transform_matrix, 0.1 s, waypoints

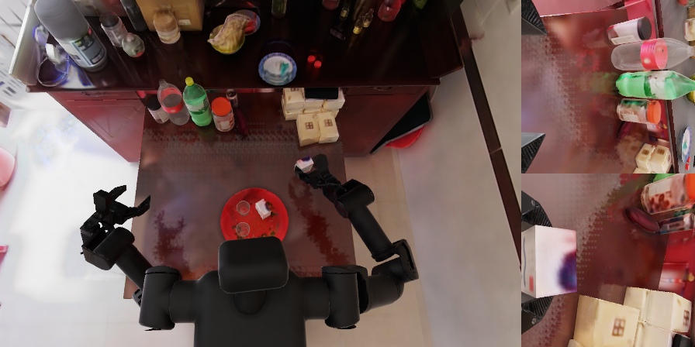R 512 -228 124, 66 32 -68, 43 -90 -1, 62. L 376 433 233, 74 -34 -58, -40 -91 3, 103. Camera 66 -18 1357, 31 -2 -95, -2 -100 1
right matrix: 0.616 0.433 0.658 0.512 0.288 -0.901 0.324 -0.228 0.733 -0.011 -0.680 0.124; gripper: 0.062
left matrix: 0.541 -0.403 0.738 0.376 -0.211 -0.915 -0.345 0.433 0.814 0.031 -0.580 0.233; gripper: 0.103

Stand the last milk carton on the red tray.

right matrix: 0.612 0.424 0.668 0.515 0.281 -0.906 0.317 -0.229 0.739 -0.006 -0.674 0.128; gripper: 0.045
